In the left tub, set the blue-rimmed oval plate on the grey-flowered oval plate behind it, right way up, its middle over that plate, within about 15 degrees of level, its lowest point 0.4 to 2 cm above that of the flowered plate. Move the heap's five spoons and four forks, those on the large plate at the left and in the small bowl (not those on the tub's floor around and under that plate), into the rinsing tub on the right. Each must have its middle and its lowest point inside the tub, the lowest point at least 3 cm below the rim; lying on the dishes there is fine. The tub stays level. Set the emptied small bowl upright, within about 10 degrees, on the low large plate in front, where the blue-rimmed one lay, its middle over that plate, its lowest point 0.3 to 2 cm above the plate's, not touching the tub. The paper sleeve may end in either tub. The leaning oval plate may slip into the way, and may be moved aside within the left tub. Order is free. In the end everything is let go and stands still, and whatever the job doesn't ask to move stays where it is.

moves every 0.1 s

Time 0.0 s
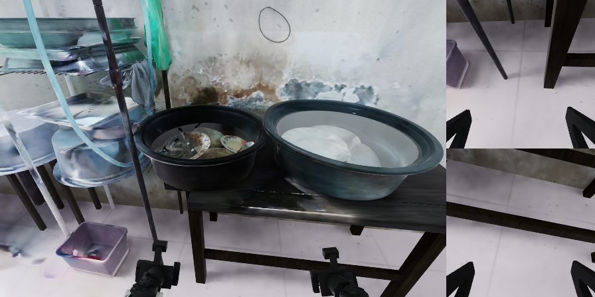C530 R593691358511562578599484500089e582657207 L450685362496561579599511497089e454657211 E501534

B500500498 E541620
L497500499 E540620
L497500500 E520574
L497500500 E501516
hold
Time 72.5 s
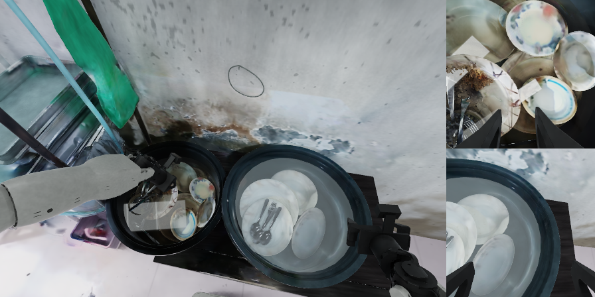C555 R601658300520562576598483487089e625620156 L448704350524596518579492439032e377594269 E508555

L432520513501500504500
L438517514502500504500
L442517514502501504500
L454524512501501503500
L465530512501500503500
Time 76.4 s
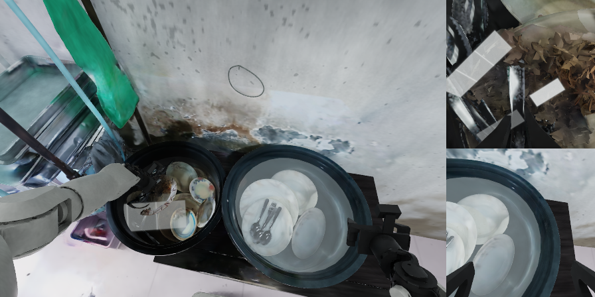C555 R601658300520562576598483487089e625620156 L416743366516596523578502438011e401614278 E508555

L504505492498501499490
L504502492
L503498493
L504490493
L503481495
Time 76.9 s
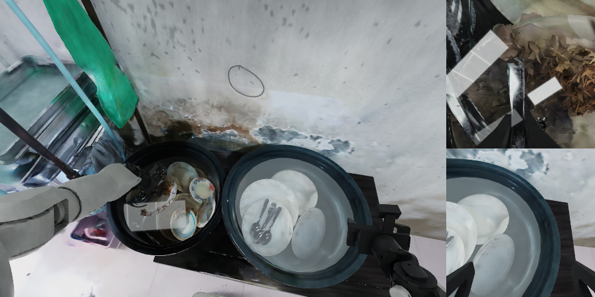C555 R601658300520562576598483487089e625620156 L419742364517596520577499437011e398612277 E508555

L503472499
L500464504
L497467508
L497471510
L495483508
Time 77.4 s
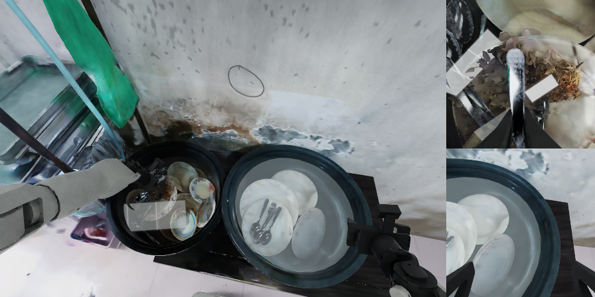C555 R601658300520562576598483487089e625620156 L422731362518597519577498436011e390605275 E508555

L496491505
L496495504
L497495504
L496496504
L496496504
L497497503
L499497502
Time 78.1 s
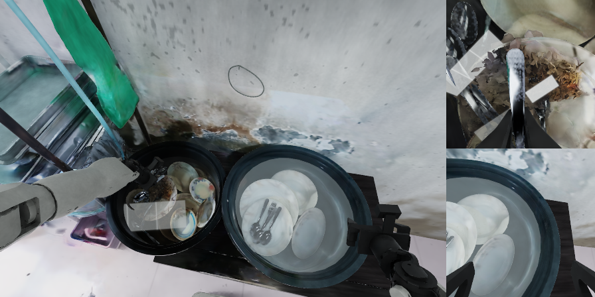C555 R601658300520562576598483487089e625620156 L421730363517597519577499437011e389605275 E508555

L500498501
hold
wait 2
L505492500
L511486498499499500490
L522472495499499498490
